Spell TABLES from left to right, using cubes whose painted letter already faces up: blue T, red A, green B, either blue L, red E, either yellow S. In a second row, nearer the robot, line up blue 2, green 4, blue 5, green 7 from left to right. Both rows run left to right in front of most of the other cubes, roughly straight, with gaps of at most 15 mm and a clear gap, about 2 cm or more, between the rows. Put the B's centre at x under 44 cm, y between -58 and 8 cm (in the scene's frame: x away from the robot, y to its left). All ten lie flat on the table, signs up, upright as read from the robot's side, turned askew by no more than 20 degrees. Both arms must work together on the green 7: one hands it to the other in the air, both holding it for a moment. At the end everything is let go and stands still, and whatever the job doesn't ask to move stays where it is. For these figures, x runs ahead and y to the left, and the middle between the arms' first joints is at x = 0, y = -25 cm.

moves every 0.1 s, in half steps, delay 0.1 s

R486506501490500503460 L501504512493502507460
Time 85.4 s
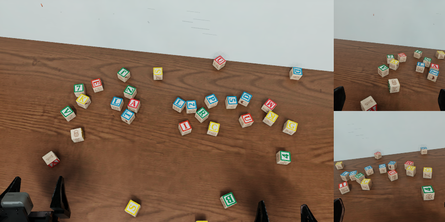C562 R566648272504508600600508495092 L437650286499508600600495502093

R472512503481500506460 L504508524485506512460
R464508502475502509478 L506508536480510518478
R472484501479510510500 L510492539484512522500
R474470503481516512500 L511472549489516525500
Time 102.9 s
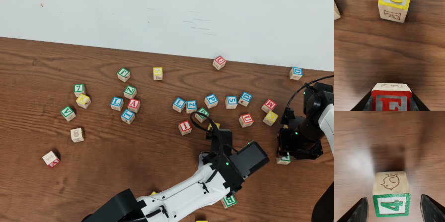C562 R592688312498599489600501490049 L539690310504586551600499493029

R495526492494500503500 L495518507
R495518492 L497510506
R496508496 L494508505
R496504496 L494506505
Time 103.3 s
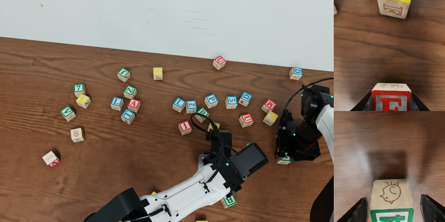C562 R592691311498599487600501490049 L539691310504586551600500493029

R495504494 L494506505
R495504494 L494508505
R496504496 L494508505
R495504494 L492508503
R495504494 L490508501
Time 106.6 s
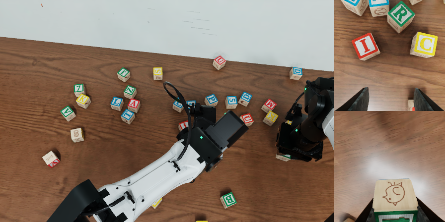C562 R584675308496600497594503466029 L528677321506585552600497492046

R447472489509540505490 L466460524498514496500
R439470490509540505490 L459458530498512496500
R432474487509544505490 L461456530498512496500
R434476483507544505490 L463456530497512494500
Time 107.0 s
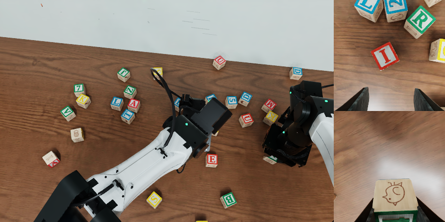C562 R574674306493600499586505450029 L520678325506588547599500488046

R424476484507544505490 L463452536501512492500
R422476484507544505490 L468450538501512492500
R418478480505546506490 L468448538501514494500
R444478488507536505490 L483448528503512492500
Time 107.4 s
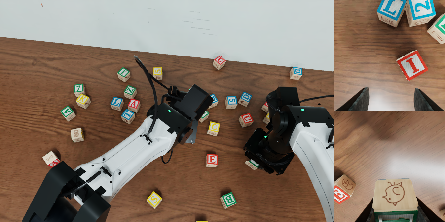C562 R561674302491600500576507436029 L512679330505590542599501485046

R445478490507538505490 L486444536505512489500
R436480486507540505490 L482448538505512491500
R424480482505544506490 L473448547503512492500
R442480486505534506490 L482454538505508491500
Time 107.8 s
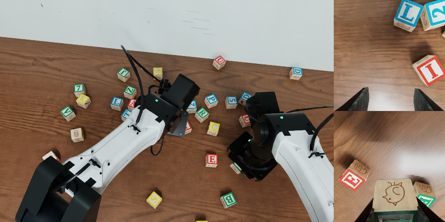C562 R550673299489599502565508425029 L506677334506592540598501481046

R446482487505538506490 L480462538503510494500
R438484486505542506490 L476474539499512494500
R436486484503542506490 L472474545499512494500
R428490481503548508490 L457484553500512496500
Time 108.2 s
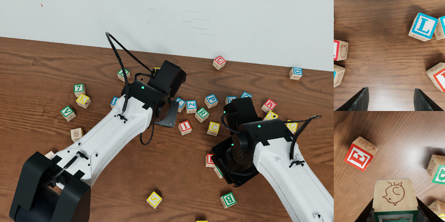C562 R539674296487599503553509416029 L500675339507592539598501478046

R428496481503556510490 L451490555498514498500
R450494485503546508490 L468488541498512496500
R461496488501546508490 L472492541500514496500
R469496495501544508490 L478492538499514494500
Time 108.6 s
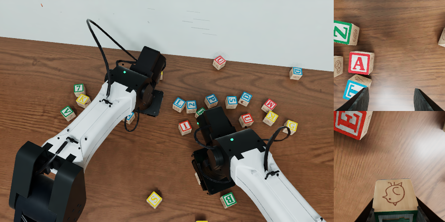C562 R528676293485599505535510407029 L490676346506594535597503476046

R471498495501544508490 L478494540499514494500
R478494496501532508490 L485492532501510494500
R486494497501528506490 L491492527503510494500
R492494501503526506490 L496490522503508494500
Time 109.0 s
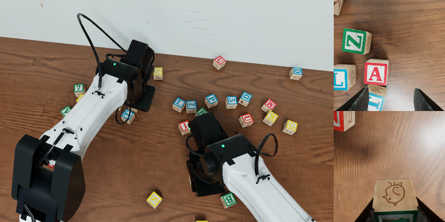C562 R524678292483598506518509402029 L485678350507594532596503472046

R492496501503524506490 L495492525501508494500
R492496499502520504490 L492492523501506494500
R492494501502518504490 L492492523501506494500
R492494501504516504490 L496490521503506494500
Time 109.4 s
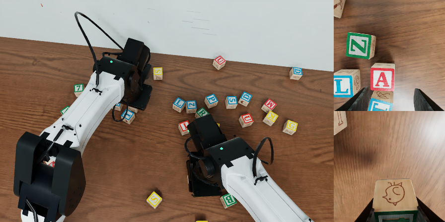C562 R523679291482598507509509401029 L483680352507595530595502470046

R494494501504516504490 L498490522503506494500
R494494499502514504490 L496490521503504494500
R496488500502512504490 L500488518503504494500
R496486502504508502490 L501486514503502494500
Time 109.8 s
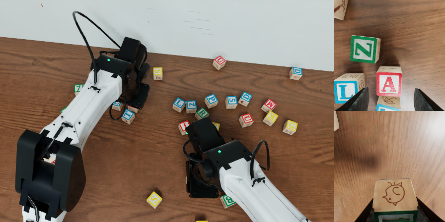C562 R522681291481598507502508400029 L481682353507595529595503468046

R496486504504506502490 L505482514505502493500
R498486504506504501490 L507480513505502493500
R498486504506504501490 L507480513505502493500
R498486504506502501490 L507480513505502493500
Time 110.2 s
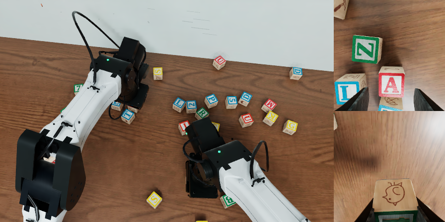C562 R522681291481598508500508400029 L481682353507595529595503468046

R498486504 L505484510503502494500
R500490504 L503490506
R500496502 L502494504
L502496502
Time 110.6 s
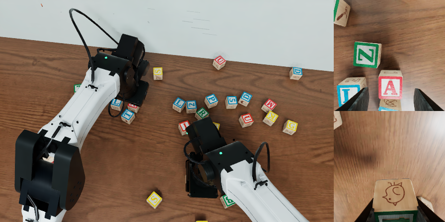C562 R521679291480597510500510400029 L482680355510595531594501467046

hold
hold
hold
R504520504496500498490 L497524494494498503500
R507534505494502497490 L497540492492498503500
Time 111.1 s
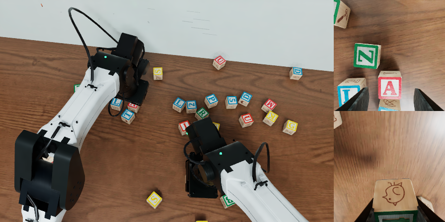C562 R521679291480597510500510401029 L482680355511595531594500467046

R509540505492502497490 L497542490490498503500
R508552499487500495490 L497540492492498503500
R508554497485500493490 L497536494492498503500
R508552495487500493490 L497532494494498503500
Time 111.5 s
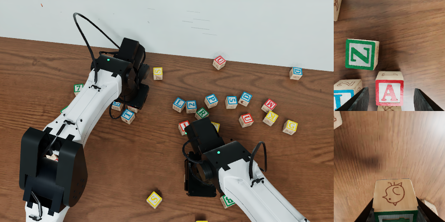C562 R521682292480598509500509400029 L481685354509596527594500467046

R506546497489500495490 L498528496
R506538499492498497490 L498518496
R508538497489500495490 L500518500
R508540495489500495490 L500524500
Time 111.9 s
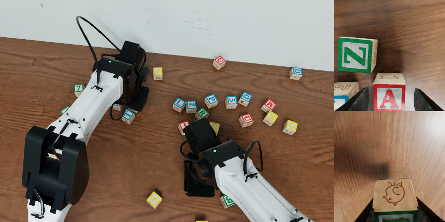C562 R521685292481598507500507400029 L481688354509596525594500467046

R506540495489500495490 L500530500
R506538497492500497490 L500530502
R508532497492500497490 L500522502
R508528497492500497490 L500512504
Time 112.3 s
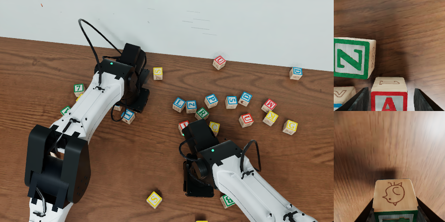C562 R521688292482598506500506400029 L481691354508597524594500467046

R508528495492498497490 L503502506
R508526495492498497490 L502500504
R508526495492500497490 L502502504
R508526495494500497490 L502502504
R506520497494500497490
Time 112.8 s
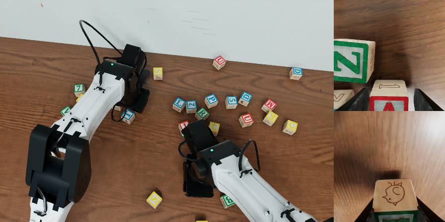C562 R521689292482598504500504400029 L481692354509597525594500467046

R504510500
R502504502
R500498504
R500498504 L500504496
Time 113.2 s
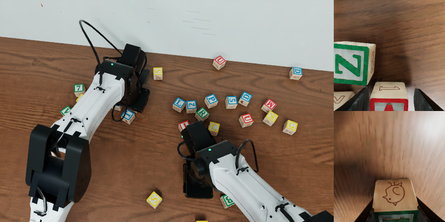C562 R522691291483599502500502400029 L482692355509596525594500467046

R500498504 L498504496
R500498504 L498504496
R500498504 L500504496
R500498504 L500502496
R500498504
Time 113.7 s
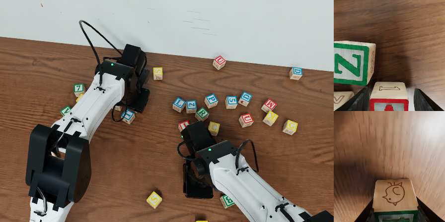C562 R522691291483599502500502400029 L482692355509596525595500467046

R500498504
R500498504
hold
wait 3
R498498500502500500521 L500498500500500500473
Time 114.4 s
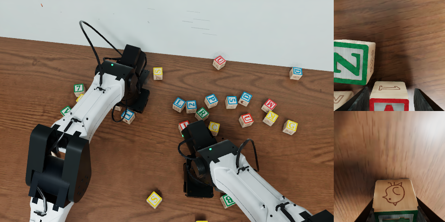C562 R522691292483599502500502400029 L481692354509597525595500467046

R498498502502500500521 L500498500500500500473
R500498500500500500513 L500500500500500500486
L500500500500500500490
L500498500500500500490
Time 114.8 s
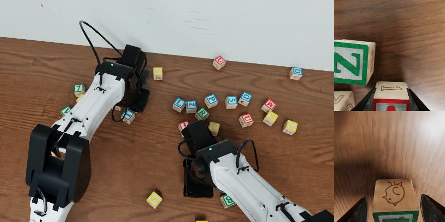C562 R522691292483599502500502400049 L481692354509597525595500467029

L500498500500500500490
R498480502504500502500
R498462502508500503500
R498440504513500505500 L500474504504500498490
R497422506519500506500 L503450508510500497490
R497414508521500508500 L503424508514500495490
R499418506521500508500 L503396508517500494490
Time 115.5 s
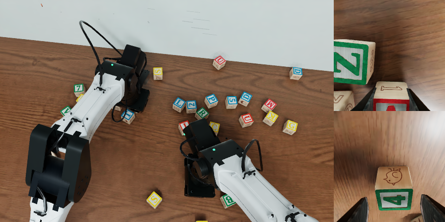C562 R522685292481598506500506400049 L481692354509597525595500467029

R502430502517498506500 L505382508519500494490
R506436499517498504500 L503382508521500494490
R521450492512492499500 L518408482516496494490
R535460486510486495500 L533434454508492495490
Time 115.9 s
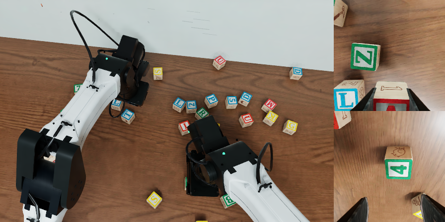C562 R522676292479597513500513401049 L482680355511595531595500468029

R544470481507484491500 L548450441506488495490
R548478479507480489500 L560456436506488495490
R551486473505480487500 L558458436508486495490
R555494466503478486500 L550458439508482495490
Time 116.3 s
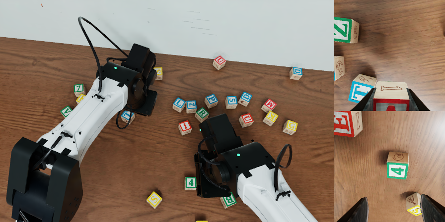C562 R527671291480597515507516402049 L489678344511595529596498471029

R557502464502478484500 L546460439508480495490
R557504464502478484500 L546462439508480495490
R557506464502478484500 L546466441508480495490
R555512466501478486500 L548470441508480495490
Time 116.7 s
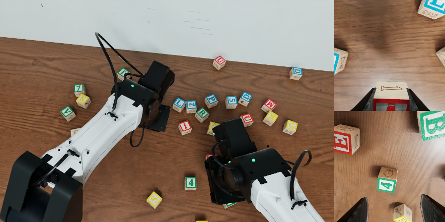C562 R535671288485598514518517403049 L497677331509595528597497477029

R553518466501478486500 L546474441508480495490
R547522467501478486500 L543476445508482495490
R535516472501482488500 L530476463510484497490
R526514479503484490500 L522482476510486497490
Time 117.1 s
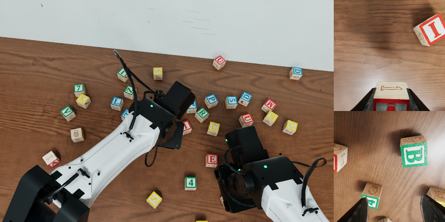C562 R542674284489599512528514405049 L505678320508596528599497484029

R522516484503486492500 L516488482510486497490
R520518482501488492500 L516490484510488495490
R518516482501492492500 L517488486508490495490
R516514484501492492500 L513482489508492495490
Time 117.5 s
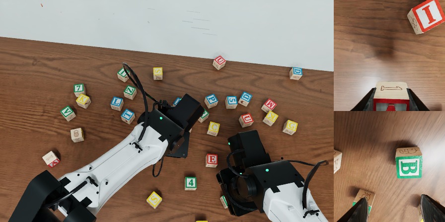C562 R544676283491599512534514407049 L508681316506596528599497489029

R516514484499494494500 L511480493510494497490
R514512484499494494500 L512480495510494497490
R514514484499496494500 L512480495510496497490
R514514484499496494500 L512480495510496497490
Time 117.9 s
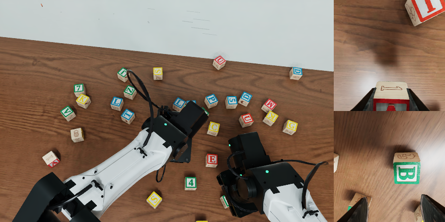C562 R545678283493599512538514408049 L509682313505596528600497491029

R514514482499496494500 L510480497510496497490
R512512485 L508474501510496497490
R511510485 L507472505510498497490
R511508485 L503472506510498497490
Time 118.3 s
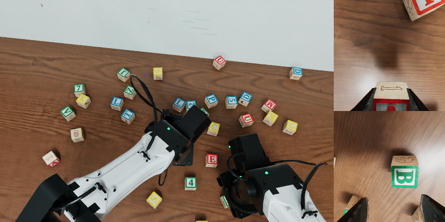C562 R546679283494599512539513409049 L510684312505596528600497493029

R511508485 L505472506510500497490
R509508485 L505472506510500497490
R507502491 L505474506508500497490
R504498496 L502484504
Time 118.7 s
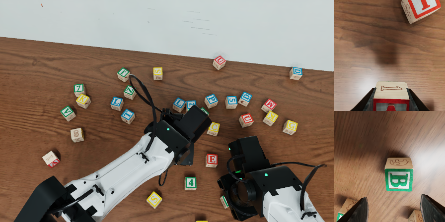C562 R547680281495599511540512409049 L511681312506595530600496493029

R502496500 L500494502
hold
hold
hold
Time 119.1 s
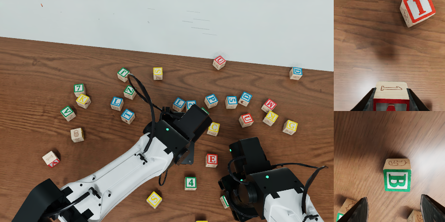C562 R547680281495599512540512409049 L511680312506595532600496493029

R502520500494500501500 L502520502498500500490
R502534500490500499500 L504534504496500502490
R502540498488500499500 L502542500494500505490
R499546492484500498500 L498554496491500507490
R499542492486500497500 L498562496491500509490
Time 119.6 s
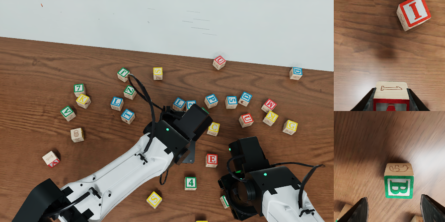C562 R547682282496599510540511409049 L512680313507594533600495493029

R497540494488500499500 L495564494489500509490
R497536494488500499500 L495558494491500509490
R499532492488500499500 L495552494491500507490
R497532492490500499500 L496550496491500507490
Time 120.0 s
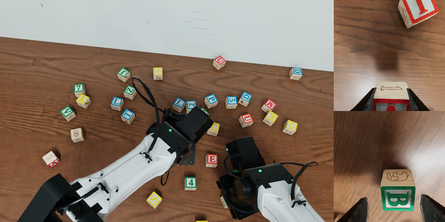C562 R548686282496600506540507409049 L512684313506595532600496493029

R497532494490500499500 L493554495491500507490
R497532494490500499500 L495556494491500507490
R497530492490500499500 L495550494491500507490
R497522494492500499500 L493546493491500507490
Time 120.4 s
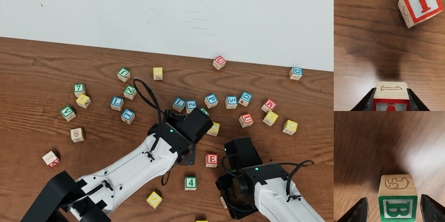C562 R548689282497600504540505408049 L512687314505595531600497493029

R497518492492500499500 L493540495493500507490
R497518492492500499500 L493536495492500505490
R497518492492500499500 L493536495492500505490
R497516494492500499500 L493536495492500505490
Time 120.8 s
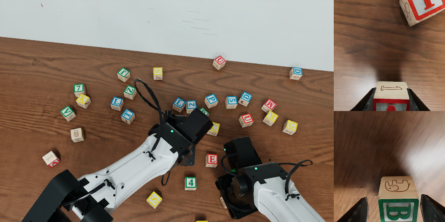C562 R548690282497600504540505408049 L512688313504595530600497493029

R497512494 L495530494494500505490
R496504498 L498518496
L500506498
hold
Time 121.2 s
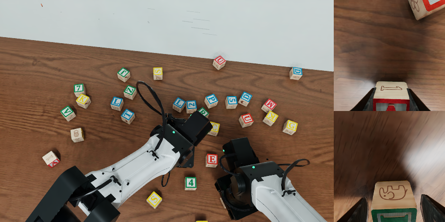C562 R548692281498600501540502408049 L511692313502596528600499493029

R498498504
R499496506
R499496506
R499496506
R499496506
R498496504
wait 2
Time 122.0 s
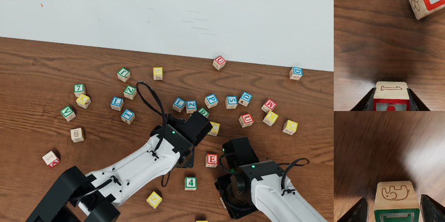C562 R548691281497600501540502408049 L511692313502596528600500493029

hold
R500500500502500502471 L500500500500500500520
R500500500502500502470 L500500500500500500520
R500500498500500500486 L500500500500500500513
R500500496500500500491
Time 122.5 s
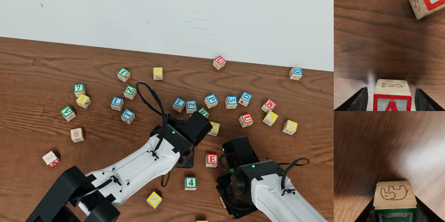C562 R548691281497600501540502408029 L511692313502596528600500493048

R500500498500500500491
R500500498500500500491
L500488502502500498500
L502474502504500496500
R500476498506500501490 L502460504506500495500
R500452500512500503490 L505446506507500493500
R500426502521500504490 L505432506509500491500
R498414502525500505490 L505416508511500489500
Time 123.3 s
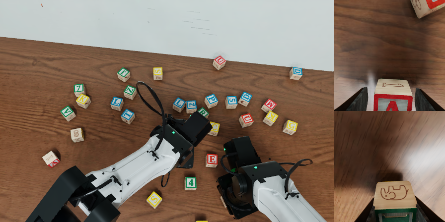C562 R548688281497600504540505408029 L511692313502596528600500493048

R500422500525500505490 L507408507513500487500
R500432500523500506490 L507410507513500487500
R498456498512484501490 L505418506513500489500
R496478496504468496490 L502422504511500489500
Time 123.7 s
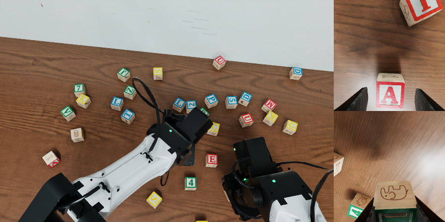C562 R547675282494598518540519410029 L511684313506595531600496493048

R494490503501454492490 L489428511509498491500
R491488513503446492490 L478434518509498493500
R488486517503442490490 L461440532507496493500
R484488522503440490490 L442442546508494495500
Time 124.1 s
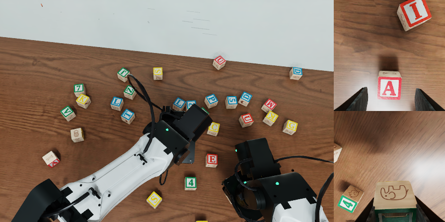C562 R547673281494598517555517418029 L511679314507594534600494494048

R482492520501438490490 L431446551508494497500
R482494522501438490490 L433448553508496497500
R480492522501438490490 L435450551508498497500
R476492525503438490490 L437450551508500497500
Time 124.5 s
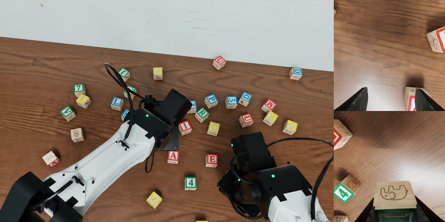C562 R545672283494599515576514436029 L500678321504594534600495500048

R475492527503438490490 L437450553508500495500
R473492529501438490490 L439450555508500495500
R473494531501438490490 L440450558510500497500
R471494533503438490490 L442450562510500497500
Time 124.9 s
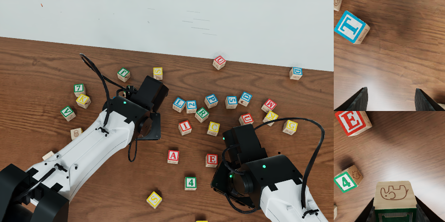C562 R542672287494599514591511460029 L488678328502594534600496504048

R469496533503438490490 L442456562510500497500
R467496534501438490490 L442466560508500499500
R467496536501438490490 L440476558504500500500
R468498538501438490490 L439480556504500500500
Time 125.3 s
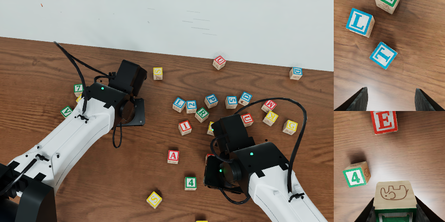C562 R537671291494599512599507487029 L478675336501593536600496507048

R466498538503438490490 L438478559506498499500
R466500538503438490490 L436474559506498499500
R465500536503438490490 L436474559506498501500
R466502538501438490490 L436476559
